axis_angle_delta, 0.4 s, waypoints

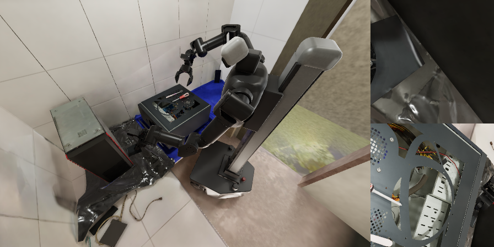R 468 -139 317, 0 67 -74, 100 -1 0, 92. L 601 408 22, 56 26 -79, 42 -91 1, 6. Camera 15 706 944, 29 -58 -76, -89 -45 1

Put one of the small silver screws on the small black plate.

right position: -0.1 0.0 0.0; rotation: -0.82 -0.31 -0.49 0.4; gripper: 9.2
left position: 0.0 0.0 -0.6; rotation: 0.32 0.52 -0.79 0.1; gripper: 2.2
